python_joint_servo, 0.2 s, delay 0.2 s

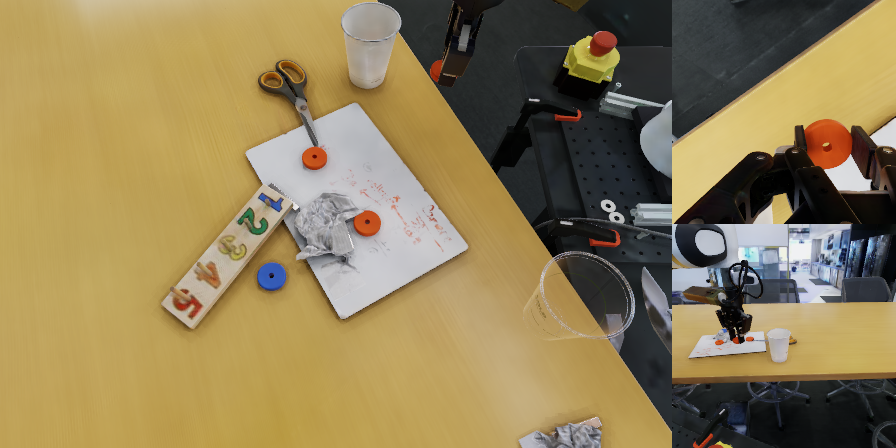R joints -10 -13 6 -159 1 148 6, 388 -33 118, 2 -1 -100, 19 98 0, 37. Camera 520 427 544, 3 -45 -89, -100 -4 -1
arm.servo_j([-0.179, -0.230, 0.102, -2.768, 0.009, 2.577, 0.103])
arm.gripper.move(0.037)

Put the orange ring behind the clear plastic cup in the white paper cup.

arm.servo_j([-0.264, 0.004, 0.018, -2.367, -0.016, 2.382, 0.033])
arm.gripper.move(0.000)
